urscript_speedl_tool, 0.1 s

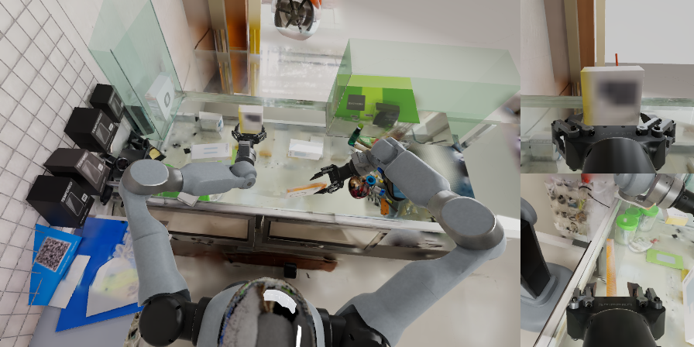R 224 960 419, -69 72 -9, -19 -6 98, 55. L -27 953 712, 8 26 96, 100 -3 -8, 101. Camera 1038, 1 90 44, 100 -1 0

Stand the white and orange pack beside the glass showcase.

speedl(in_tool([0.003, 0.003, 0.015, 0.00, 0.00, 0.00]), a=5) # right
rq_move(116) # right
speedl(in_tool([0.005, -0.002, -0.054, 0.00, 0.00, 0.00]), a=5) # left
rq_move(0) # left
